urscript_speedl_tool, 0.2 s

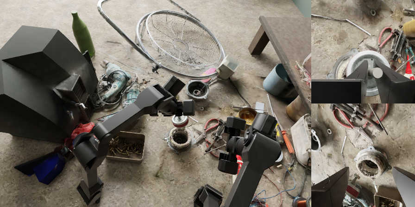R 265 659 253, -13 89 44, -23 40 -89, 54. L 112 687 400, 47 84 27, 88 -42 -21, 5. Camera 898, 2 84 54, 100 -3 0

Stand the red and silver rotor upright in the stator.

speedl(in_tool([0.000, 0.000, 0.000, 0.00, 0.00, 0.00]), a=5) # right
rq_move(95) # right
speedl(in_tool([-0.038, 0.030, 0.001, -0.09, 0.01, 0.76]), a=5) # left
rq_move(255) # left
